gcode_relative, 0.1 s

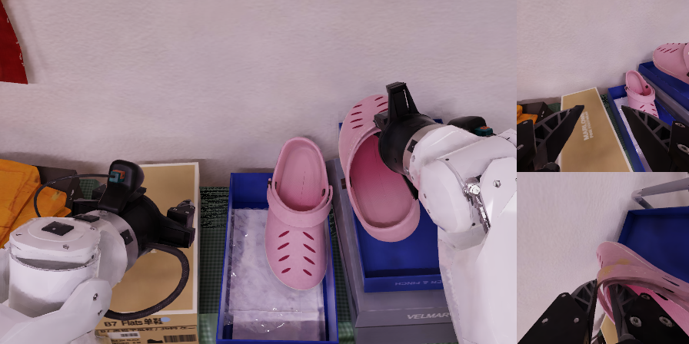R 724 -116 274, 81 19 -55, -49 -29 -82, 15. L 624 166 237, 78 -24 -58, -30 -96 0, 68. Camera 177 40 861, 62 0 -78, 1 -100 0

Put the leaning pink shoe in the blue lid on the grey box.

T1 G91 G1 X1.5 Y-15.2 Z-1.4 A2.5 B0.9 C-0.5 S0.0
T2 G91 G1 X5.5 Y-15.8 Z-4.5 A-0.2 B-0.3 C0.7 S59.4
